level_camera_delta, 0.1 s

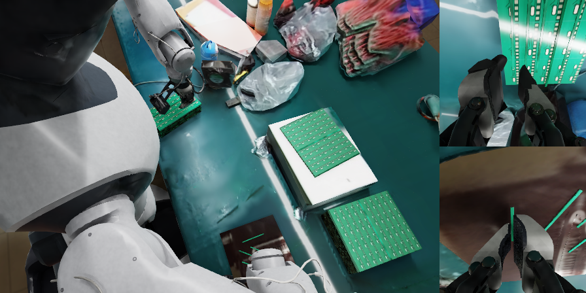R 115 950 42, 0 100 0, -14 0 99, 2. L -124 850 621, 0 100 1, -62 0 79, 10. Camera 968, 0 89 46, 100 0 0

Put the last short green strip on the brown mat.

R500500500500501500515 L500500500500500500501
